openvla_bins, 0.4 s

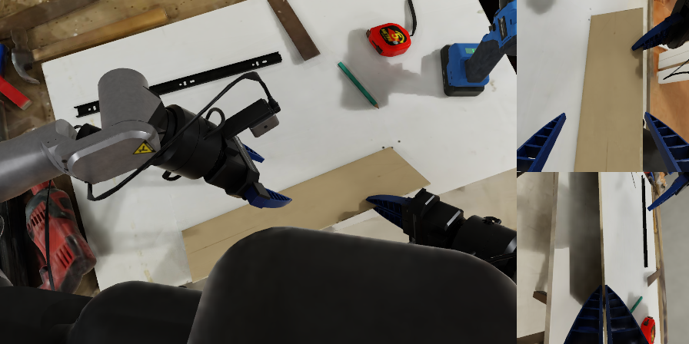R 209 52 769, -66 -31 69, -24 -78 -58, 3. L 19 13 727, 67 28 69, 41 64 -65, 102. Camera 868, 0 -21 -98

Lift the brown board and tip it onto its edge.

110 98 117 80 147 115 0 128 128 128 128 128 128 255
